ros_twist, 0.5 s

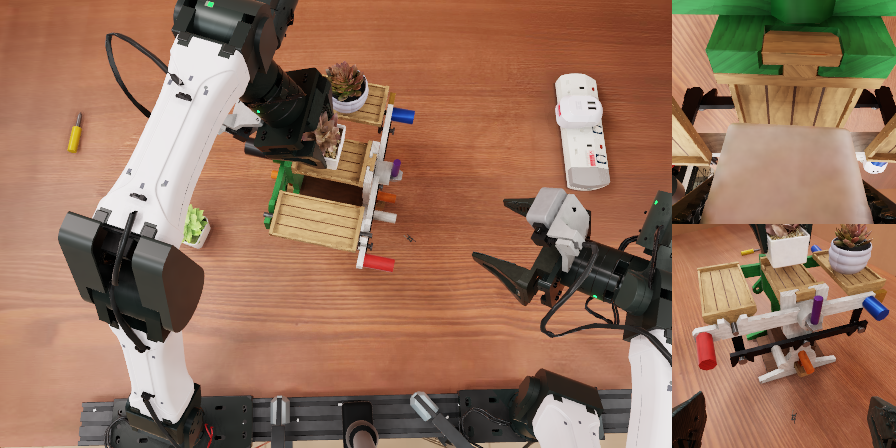R 212 -171 237, 51 76 -41, 83 -56 1, 75. L 345 34 215, -13 -48 -87, 97 -25 -1, 50. Camera 27 19 880, 30 0 -95, -3 -100 -1

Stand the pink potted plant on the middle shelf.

right_twist: {linear: {x: 0.000, y: 0.000, z: 0.000}, angular: {x: 0.00, y: 0.00, z: 0.00}}
right_gripper: {position: 0.075}
left_twist: {linear: {x: -0.006, y: -0.003, z: 0.028}, angular: {x: -0.02, y: -0.07, z: 0.01}}
left_gripper: {position: 0.045}
